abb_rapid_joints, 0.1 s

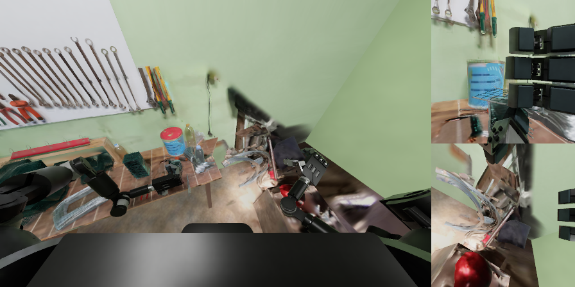R joints 96 -59 -117 -78 98 -89 -47, 524 -480 234, 61 20 -77, -20 98 10, 114, tips -112 -40 144, -161 -173 131, -136 -196 131, -109 -214 122. L joints -127 -37 -130 -70 -69 -84 104, 534 312 120, 93 34 -11, 33 -72 61, 0, tips -113 78 119, -80 74 106, -55 90 106, -34 108 99. Torso joints 10. Base. Camera 40 2 837, 73 1 -68, 0 -100 -1
T_ROB_R: MoveAbsJ [96.0,-59.0,-116.8,-78.3,97.6,-89.0,-46.7], vmax, fine, tool0;
T_ROB_R: g_MoveTo 114.0;
T_ROB_R: Set_thumb [-111.8,-40.3,144.3];
T_ROB_R: Set_index [-160.7,-172.7,131.0];
T_ROB_R: Set_middle [-136.5,-196.0,130.7];
T_ROB_R: Set_ring [-109.5,-214.2,122.4];
T_ROB_L: MoveAbsJ [-126.8,-36.8,-130.1,-70.4,-69.3,-84.3,104.1], vmax, fine, tool0;
T_ROB_L: g_MoveTo 0.0;
T_ROB_L: Set_thumb [-112.9,77.9,119.2];
T_ROB_L: Set_index [-79.8,74.1,105.6];
T_ROB_L: Set_middle [-55.2,89.6,105.8];
T_ROB_L: Set_ring [-33.9,108.0,98.7];
Set_torso [10.1];
Set_base [0.0,0.0,0.0];

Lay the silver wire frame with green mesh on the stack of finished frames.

T_ROB_R: Set_thumb [-111.7,-40.4,144.3];
T_ROB_R: Set_index [-160.7,-172.8,131.0];
T_ROB_R: Set_middle [-136.6,-196.1,130.6];
T_ROB_R: Set_ring [-108.9,-213.5,122.7];
T_ROB_L: MoveAbsJ [-126.7,-36.8,-130.5,-70.3,-69.1,-83.7,103.7], vmax, fine, tool0;
T_ROB_L: Set_thumb [-112.4,77.4,119.9];
T_ROB_L: Set_index [-79.9,74.2,105.7];
T_ROB_L: Set_middle [-54.8,89.1,105.4];
T_ROB_L: Set_ring [-33.6,107.4,98.3];
